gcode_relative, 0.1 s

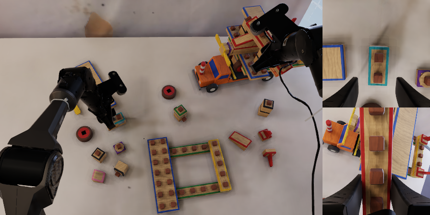R 466 -236 306, 59 -4 -81, 43 -83 35, 31. L 407 211 86, 10 -16 -98, -88 -48 -1, 45. Camera 10 47 845, 48 0 -88, -1 -100 0

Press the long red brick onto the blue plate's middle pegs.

T1 G91 G1 X-9.6 Y24.8 Z-10.4 A-1.4 B1.6 C6.0 S0.0
T2 G91 G1 X-0.1 Y0.4 Z0.7 A-0.3 B0.1 C0.1 S45.7
